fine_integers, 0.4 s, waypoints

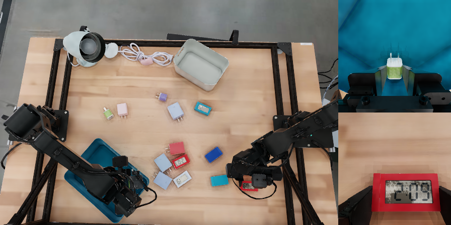R -208 -286 22, -59 1 -81, 3 100 -1, 60. L -217 149 32, 3 -18 -98, 99 14 0, 26. Camera -229 -3 999, 28 1 -96, 2 -100 -1
-20764,-28566,2203,-440,-25114,-59,5973,-21746,14873,3211,19730,22598,-1745,2576

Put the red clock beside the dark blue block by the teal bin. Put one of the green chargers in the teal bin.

-20782,-28610,1547,-346,-25114,-26,1934,-21763,14888,2397,19718,22617,-1704,0
